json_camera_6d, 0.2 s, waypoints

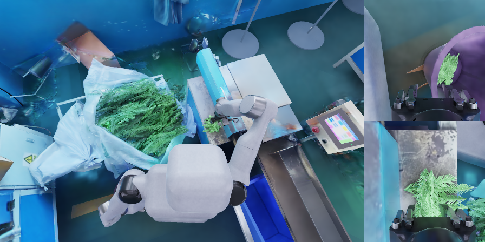R 249 16 1325, -2 33 94, -95 28 -11, 47. L -347 652 1533, -26 28 93, -96 -19 -21, 51. Camera 1898, 1 -33 -95
{"right": {"position": [0.249, 0.016, 1.325], "rotation": [0.304, 0.901, -0.309, -0.953, 0.282, -0.114], "gripper": 0.047}, "left": {"position": [-0.347, 0.652, 1.533], "rotation": [-0.122, 0.940, -0.319, -0.959, -0.195, -0.206], "gripper": 0.051}}

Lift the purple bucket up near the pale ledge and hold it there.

{"right": {"position": [0.249, 0.016, 1.324], "rotation": [0.305, 0.902, -0.304, -0.952, 0.285, -0.110], "gripper": 0.047}, "left": {"position": [-0.369, 0.666, 1.578], "rotation": [-0.126, 0.937, -0.325, -0.957, -0.201, -0.207], "gripper": 0.050}}
